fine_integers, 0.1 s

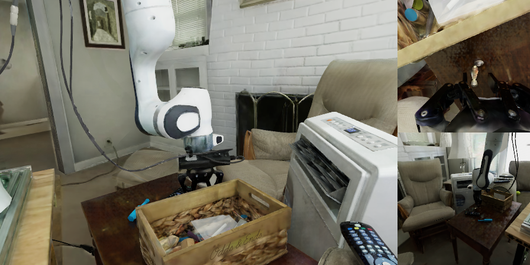R 511 47 36, 0 -1 -100, -92 40 -1, 44. Camera 195 -559 425, 45 86 -24, 88 -48 -6
51093,4721,3607,17261,-26220,135,4375

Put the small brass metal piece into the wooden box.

51323,4794,2351,17206,-26237,-106,4379
